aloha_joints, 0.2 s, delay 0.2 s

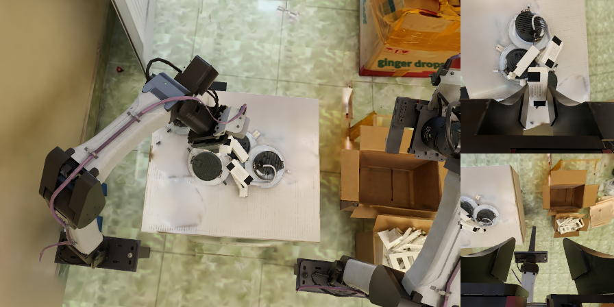R joints -12 86 111 -86 -5 -9, 280 -360 320, 49 -2 -87, -2 -100 1, 87. L joints -32 110 94 -61 41 58, 285 27 141, -21 -64 -74, -98 15 15, 30. Camera 31 -28 1037, 25 3 -97, 11 -99 0
[-0.561, 1.927, 1.632, -1.064, 0.711, 1.019, 0.34, -0.204, 1.502, 1.941, -1.508, -0.080, -0.160, 1.00]

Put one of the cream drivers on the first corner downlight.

[-0.473, 1.976, 1.712, -1.123, 0.533, 0.941, 0.00, -0.204, 1.502, 1.941, -1.508, -0.080, -0.160, 1.00]
